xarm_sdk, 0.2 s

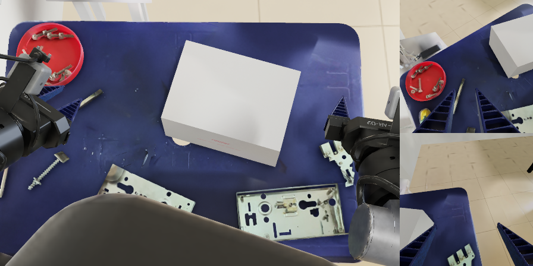R 443 -213 142, 81 13 -57, 16 -99 1, 103. L 306 261 140, 71 -20 -68, -28 -96 -2, 35. Camera 137 -16 906, 22 7 -97, 31 -95 0
right.set_servo_cartesian([443.4, -212.9, 142.0, 179.2, -55.4, 10.0])
right.set_gripper_position(850)
left.set_servo_cartesian([306.1, 260.9, 140.4, -178.6, -47.5, -17.5])
left.set_gripper_position(291)

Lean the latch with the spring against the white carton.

left.set_servo_cartesian([280.8, 268.9, 118.5, -178.4, -46.5, -18.6])
left.set_gripper_position(283)
